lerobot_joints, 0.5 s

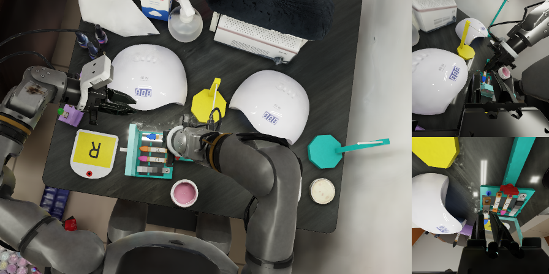R joints -120 -17 127 -4 -84 -17 -4, 245 48 71, 12 33 -94, -98 -10 -16, 10. L joints -63 76 -64 16 -72 26 -71, 285 129 157, 4 -89 -46, -85 -27 45, 18. Camera 146 30 859, 15 -9 -99, 17 -98 11
{"right_j1.pos": -119.6, "right_j2.pos": -16.7, "right_j3.pos": 126.6, "right_j4.pos": -4.5, "right_j5.pos": -83.9, "right_j6.pos": -17.5, "right_j7.pos": -4.3, "right_grip.pos": 13, "left_j1.pos": -62.6, "left_j2.pos": 76.4, "left_j3.pos": -64.4, "left_j4.pos": 15.6, "left_j5.pos": -72.2, "left_j6.pos": 25.6, "left_j7.pos": -70.9, "left_grip.pos": 22}

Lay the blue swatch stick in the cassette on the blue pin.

{"right_j1.pos": -116.5, "right_j2.pos": -13.2, "right_j3.pos": 126.7, "right_j4.pos": 3.5, "right_j5.pos": -84.2, "right_j6.pos": -17.6, "right_j7.pos": -11.5, "right_grip.pos": 6, "left_j1.pos": -62.6, "left_j2.pos": 76.4, "left_j3.pos": -64.4, "left_j4.pos": 15.6, "left_j5.pos": -72.2, "left_j6.pos": 25.6, "left_j7.pos": -70.9, "left_grip.pos": 23}
